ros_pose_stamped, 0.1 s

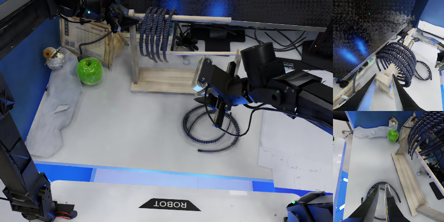R 270 -62 146, 27 72 -64, 96 -24 14, 13. L 460 125 223, 38 -78 -50, -86 -50 12, 33. Camera -114 -7 704, 52 4 -85, 6 -100 -1
right_pose: {position: {x: 0.2704, y: -0.0623, z: 0.1465}, orientation: {x: -0.693, y: -0.581, z: -0.371, w: 0.210}}
right_gripper: {position: 0.0127}
left_pose: {position: {x: 0.4604, y: 0.1248, z: 0.2230}, orientation: {x: 0.766, y: -0.405, z: 0.404, w: 0.292}}
left_gripper: {position: 0.0332}

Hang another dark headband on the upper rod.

right_pose: {position: {x: 0.2527, y: -0.0845, z: 0.1225}, orientation: {x: -0.672, y: -0.687, z: -0.246, w: 0.126}}
right_gripper: {position: 0.0137}
left_pose: {position: {x: 0.4605, y: 0.1249, z: 0.2231}, orientation: {x: 0.767, y: -0.405, z: 0.404, w: 0.292}}
left_gripper: {position: 0.0243}
